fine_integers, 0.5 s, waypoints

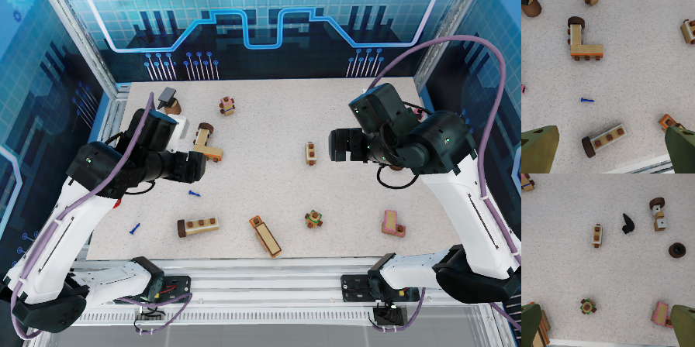R 227 -204 364, 61 3 -80, 4 -100 -1, 93. L 225 184 314, 58 -19 -80, -25 -97 5, 76. Camera -165 -2 933, 49 1 -87, -1 -100 -2
22748,-20440,36383,-29571,-591,-9984,9300,22460,18393,31396,28450,-3341,9455,7560

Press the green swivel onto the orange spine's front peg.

22752,-20433,36390,-29568,-587,-9982,9300,22850,7997,24724,21960,-9759,9586,7520
